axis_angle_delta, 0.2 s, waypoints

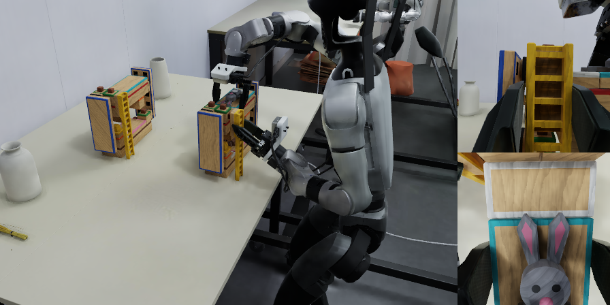R 304 -12 162, 4 34 -94, 100 -7 1, 63. L 248 66 159, 86 -3 50, -5 -100 1, 31. Camera -87 1000 638, 31 -81 -49, -93 -36 0

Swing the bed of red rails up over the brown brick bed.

right position: -0.2 0.0 0.0; rotation: -0.16 0.98 0.09 1.0; gripper: 2.3
left position: 0.3 -0.1 -0.1; rotation: 0.74 0.38 -0.56 0.6; gripper: 0.0
